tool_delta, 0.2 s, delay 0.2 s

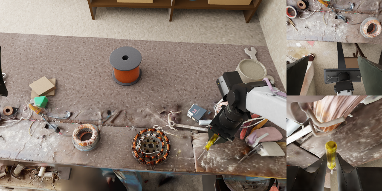R 232 679 269, -1 100 3, 74 3 -67, 16. L -363 396 277, 0 89 46, 100 1 -3, 87. Camera 715, 0 84 55, 100 0 0

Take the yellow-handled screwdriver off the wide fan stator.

R495510519496496499484 L500500500
